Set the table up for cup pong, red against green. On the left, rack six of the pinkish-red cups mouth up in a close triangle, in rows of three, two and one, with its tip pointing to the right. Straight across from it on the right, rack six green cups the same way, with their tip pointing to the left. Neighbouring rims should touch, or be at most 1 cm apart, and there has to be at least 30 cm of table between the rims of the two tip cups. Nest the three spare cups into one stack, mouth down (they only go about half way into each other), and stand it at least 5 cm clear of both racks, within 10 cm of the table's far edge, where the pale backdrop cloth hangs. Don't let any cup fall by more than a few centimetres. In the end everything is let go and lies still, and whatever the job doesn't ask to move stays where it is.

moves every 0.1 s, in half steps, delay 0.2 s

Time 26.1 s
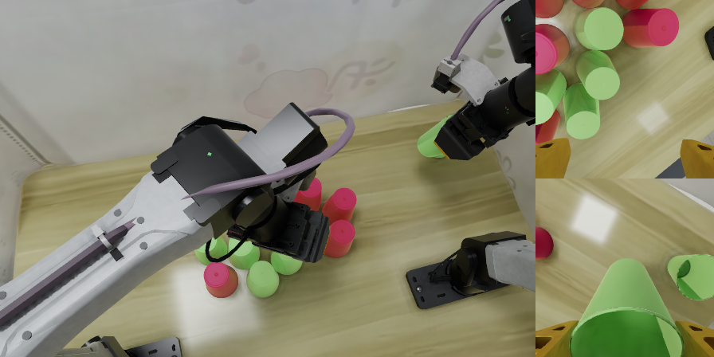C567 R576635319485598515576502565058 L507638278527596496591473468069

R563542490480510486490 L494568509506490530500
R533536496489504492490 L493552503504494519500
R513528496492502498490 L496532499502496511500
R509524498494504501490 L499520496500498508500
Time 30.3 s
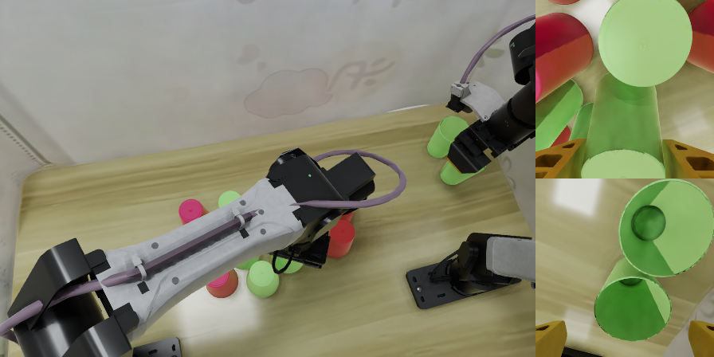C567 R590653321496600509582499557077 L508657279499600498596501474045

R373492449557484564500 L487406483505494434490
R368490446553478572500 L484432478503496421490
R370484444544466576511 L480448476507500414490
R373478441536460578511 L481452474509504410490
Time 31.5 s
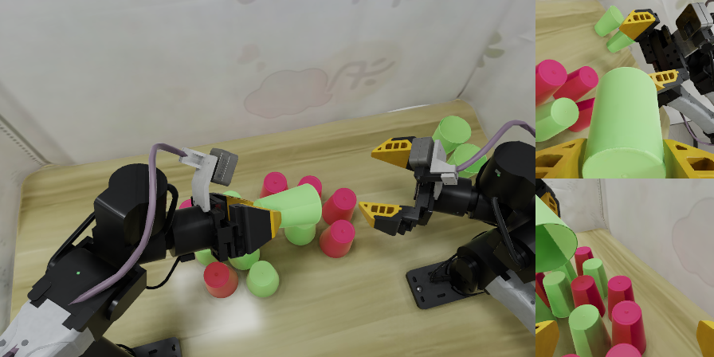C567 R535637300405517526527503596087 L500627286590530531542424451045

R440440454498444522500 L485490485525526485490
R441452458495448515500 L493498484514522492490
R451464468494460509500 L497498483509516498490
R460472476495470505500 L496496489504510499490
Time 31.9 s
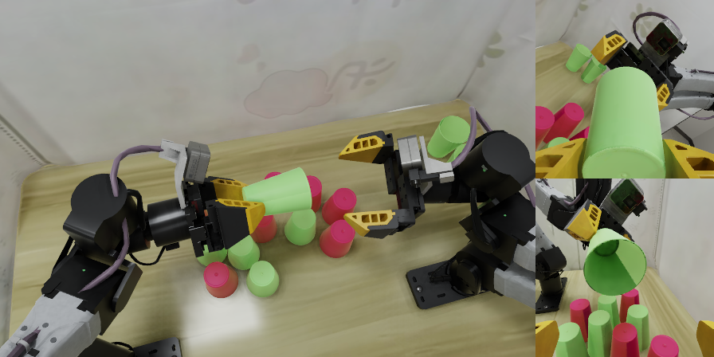C567 R525628294400499498498498600087 L496623288596508527525431432045

R476478485497484504500 L496494489504506499490
R485474493501492504500 L495494493504506499490
R492470500505498505500 L495494493506504499490
R493470503505500505500 L495492495506504499490
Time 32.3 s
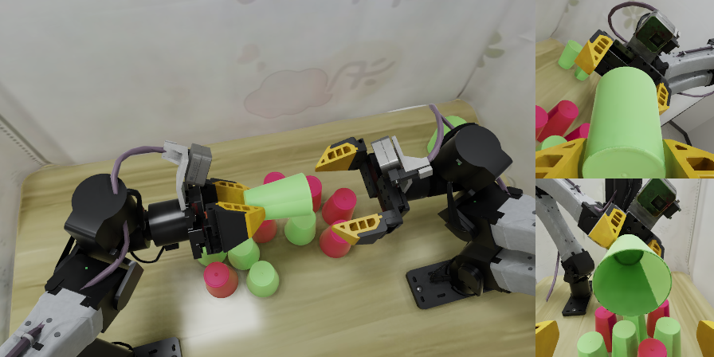C567 R519628290402497479479504598087 L497624286597507522521432430045

R493470503505500505500 L497494495504504501490
R493470503505500505500 L497494495
R495476503505500505500 L498494498
R498486502 L500492500
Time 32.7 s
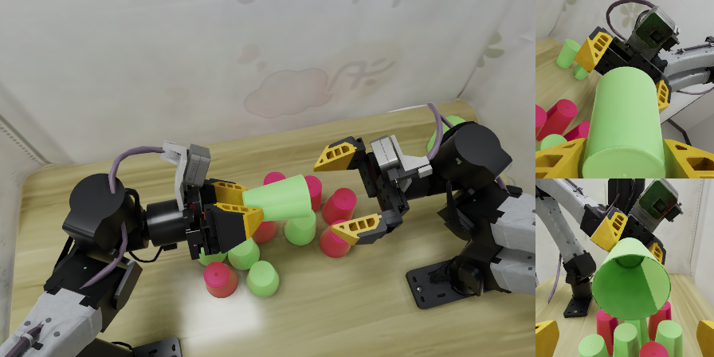C567 R518627289402496478478503598087 L496624286598506521520432429045

R500494500 L500494500
R500494500 L500494502
R500496500 L500492502
L500494502
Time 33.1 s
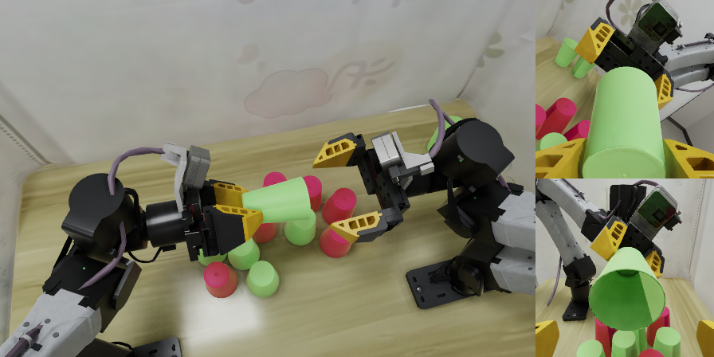C567 R518625290403495478478502597087 L496624285598506520519433428045

L502492502
L502492502
L502494502
L502494502
L502496502
L500496502
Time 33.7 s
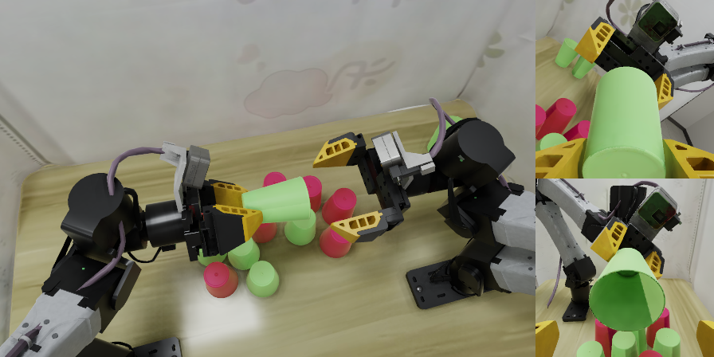C567 R518624290403495478478501597087 L496624285598507520519433428045

hold
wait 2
R491500502500504500500
R483500503502506498500
R465498503500506498500
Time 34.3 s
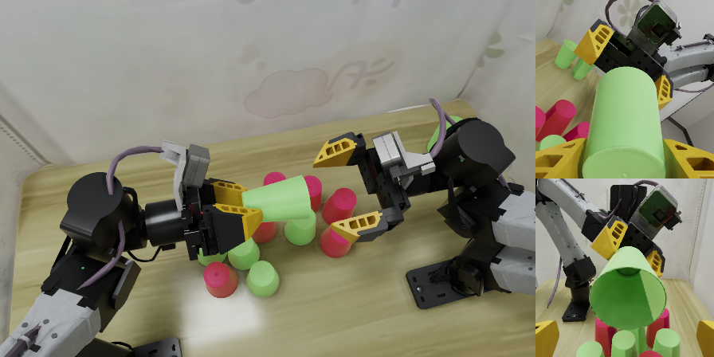C567 R518624289403495478477501597087 L496623286598506520519433428045

R453498503501508496500
R451500503501508496500
R456502504500508498500
R472504509500508498500
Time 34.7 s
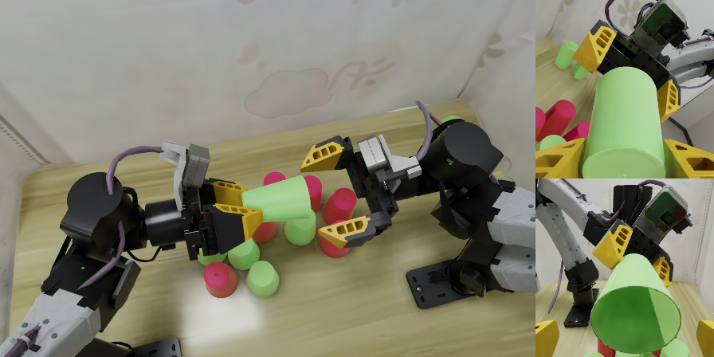C567 R512623287403496476476502597087 L496623286598506520519433428045

R484506509502506498500
R492502509502506498500
R495504507
R497506507
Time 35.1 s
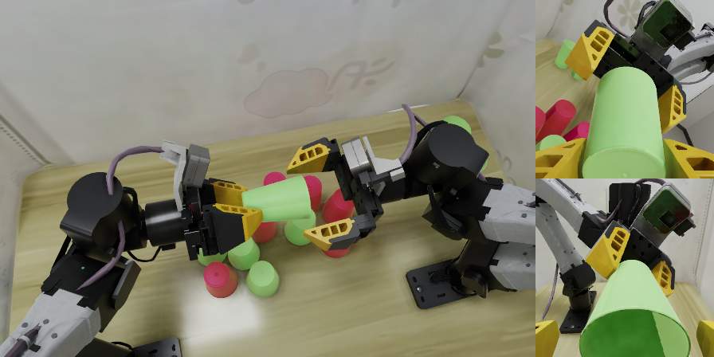C567 R508623287403496478478503597087 L496623286598506520519433428045

R497506506
R497506506
R497506506
R497504504
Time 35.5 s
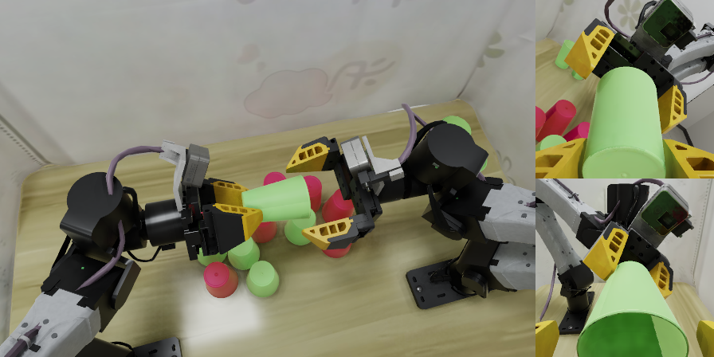C567 R508623287402496479479503598087 L496623286598506520519433428045

R500504502
hold
hold
hold
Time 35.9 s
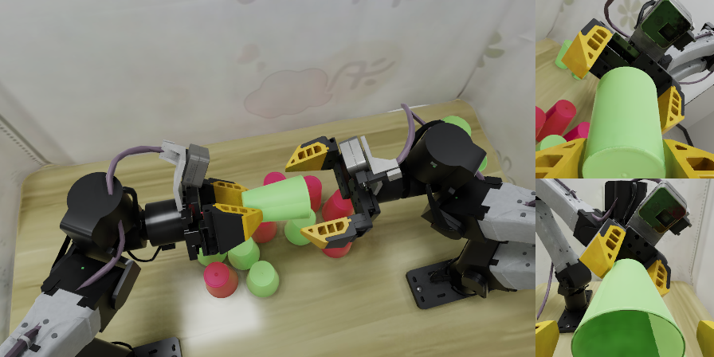C567 R507623287402497479479502598087 L496623286598506520519433428045

R500500500500500500460
R500500500500500500460
R500500500500500500482
R500500500500498500490
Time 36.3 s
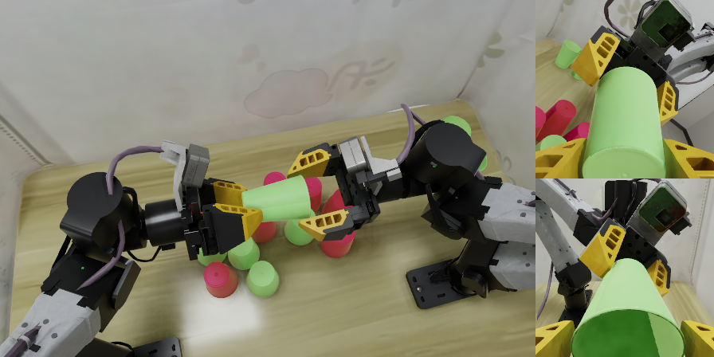C567 R507623287402497479479502598062 L496623286598506520519433428045

R500500500500498500490
R500500500500498500490
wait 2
R504502509502502498490 L490498500502500500526
R507502518503506496490 L478496498502500500526
R504502544512516490490 L463484491509500504516
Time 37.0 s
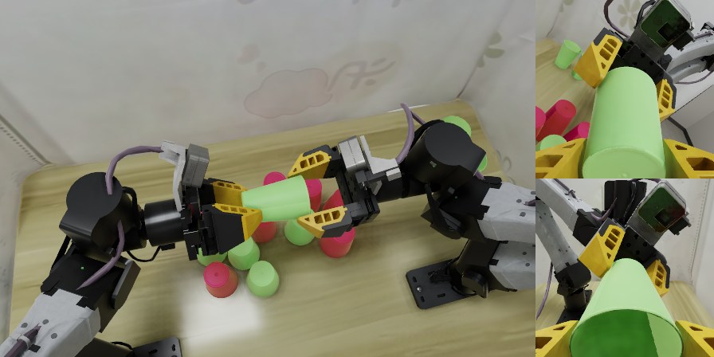C567 R507623288402497479479502598058 L496623286598506520519433428049

R499496565521524486490 L455474479517506507500
R500486586540532475490 L483484464529510520500
R503484600552538465490 L513498454536516534500
R522482604564536453490 L545520450547524554500
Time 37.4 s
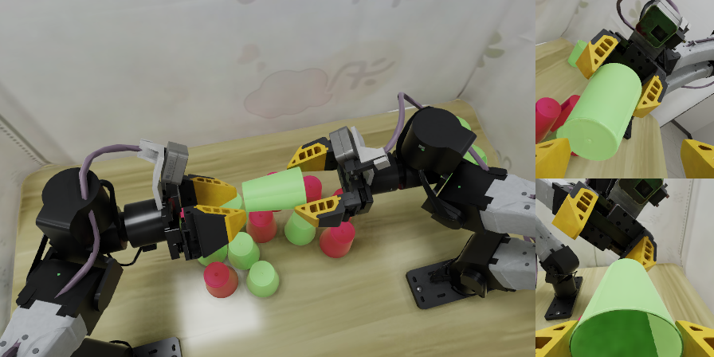C567 R507628294402510486486505599058 L489622286596511525525432431069

R539486603568532446490 L559530459556526570500
R567492595568522436490 L552538475562532579500
R586498590563516427490 L534546492561532583500
R610508583555506419490 L519552506559538585500
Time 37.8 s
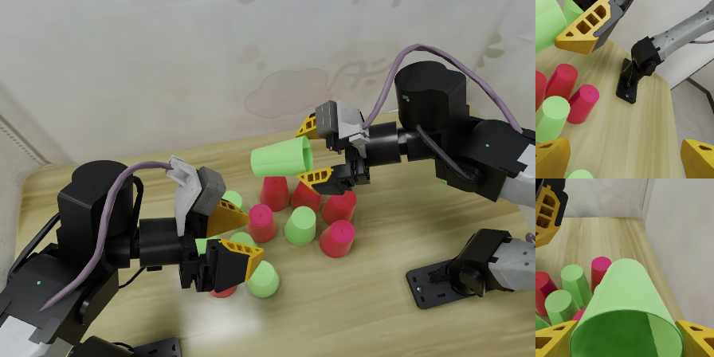C567 R511629307410543505500488599058 L496624274593535512531447421069

R628512576545500415490 L511552506553544584500
R646514565531494412490 L505546507550552579500
R658514557521488412490 L500542508546556576500
R668514549506486418490 L497544507540562575500
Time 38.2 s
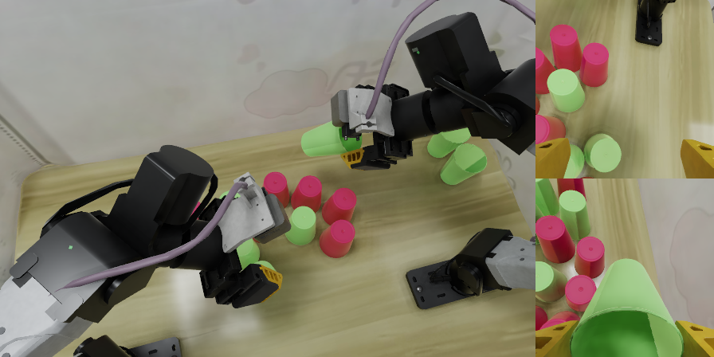C567 R531631317439578518495474596058 L500631271570572504528477407069

R674516540495486422490 L495542507536566574500
R661532523482486435490 L494544509531568571500
R645548510476486446490 L492546509528570567500
R603546506481486464490 L485566505519560559500
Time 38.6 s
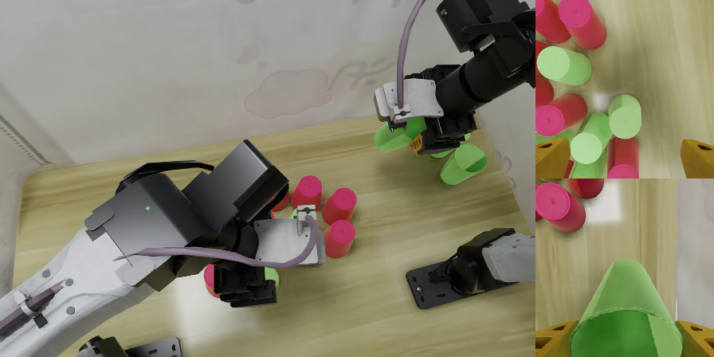C567 R558634322478597511483485597058 L499636269536593499501498400069

R566538507490486476490 L480586500510550551500
R535526499494488487490 L480580498503534535500
R522522492496494491490 L477574491499522526500
R514520491495496495490 L483554491497514516500
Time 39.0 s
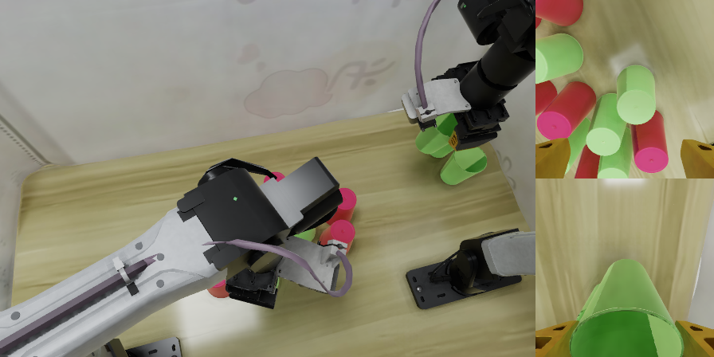C567 R573638325496600503477496597058 L499645270508600501473503404069

R512520490495500495490 L490540490496510511500
R510518490494500497490 L492532488496508509500
R510518490494500497490 L492530488496506509500
R508512491 L492532486494506509500
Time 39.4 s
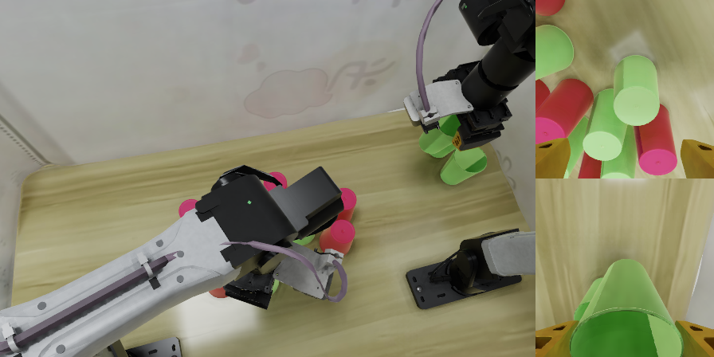C567 R574639325497600503474496597058 L497649271503600502468503405069

R505508495 L492530486494506509500
R503504496 L494524489495504507500
L497514493
L499506496
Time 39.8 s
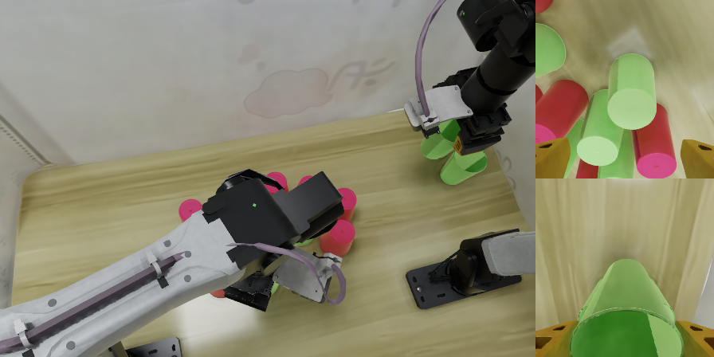C567 R575641324499600501474499597058 L496651270501600501466501406069

hold
hold
hold
hold
